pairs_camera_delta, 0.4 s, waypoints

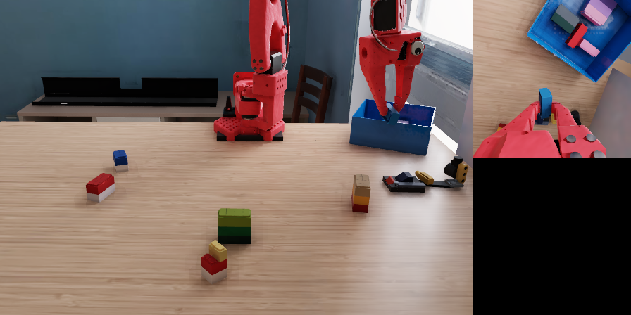R 202 -69 572, 12 94 33, 98 -17 12, 12. Camera 245, 0 -92 -40

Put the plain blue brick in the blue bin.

position x=+43 y=-21 z=+62 rotation rx=+2.1 ry=-20.0 rz=-2.4 grip=-5
